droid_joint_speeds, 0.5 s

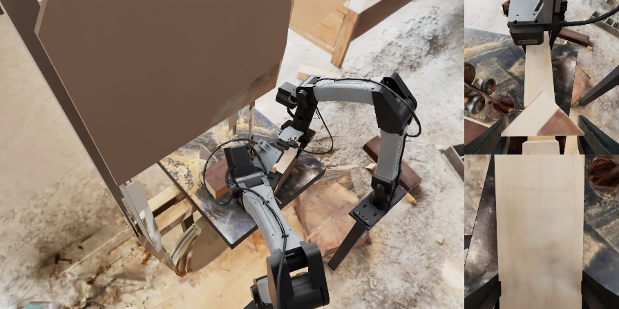R joints 10 105 76 -65 -22 -97, 302 -132 75, -12 35 -93, 96 29 -1, 50. L joints -22 72 52 -33 39 40, 249 35 175, 20 -76 -62, -97 -26 0, 60. Camera -105 465 1015, 45 -37 -81, -64 -77 0

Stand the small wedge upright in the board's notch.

[0.00, 0.00, 0.00, 0.00, 0.00, 0.00, 0.61, 0.00, 0.00, 0.00, 0.00, 0.01, 0.00, 0.81]
